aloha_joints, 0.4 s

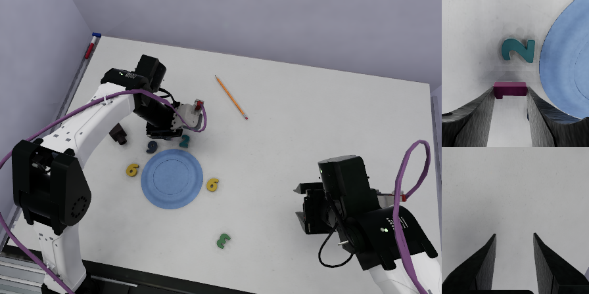R joints 25 82 72 -60 7 99, 288 -154 166, 35 2 -94, 90 25 35, 45. L joints -8 129 106 -61 26 78, 443 200 42, 4 -46 -89, -100 -5 -2, 34. Camera 145 1 779, 36 7 -93, 19 -98 0
[-0.148, 2.245, 1.854, -1.069, 0.458, 1.359, 0.37, 0.439, 1.435, 1.253, -1.047, 0.118, 1.736, 0.49]

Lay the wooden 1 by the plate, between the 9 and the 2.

[-0.155, 2.265, 1.822, -1.051, 0.508, 1.394, 0.00, 0.439, 1.435, 1.253, -1.047, 0.119, 1.736, 0.48]
